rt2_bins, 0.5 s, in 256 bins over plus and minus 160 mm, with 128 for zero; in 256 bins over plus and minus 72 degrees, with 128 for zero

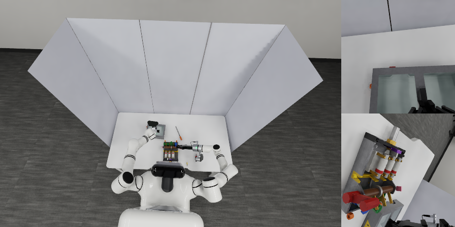R 340 -71 202, 15 91 -39, -48 42 77, 25. L 534 159 75, 50 1 -86, -4 -100 -3, 10. Camera -82 -11 1504, 50 2 -87, 6 -100 1

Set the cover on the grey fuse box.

0 128 128 128 128 128 128 154 128 127 134 128 128 128 255
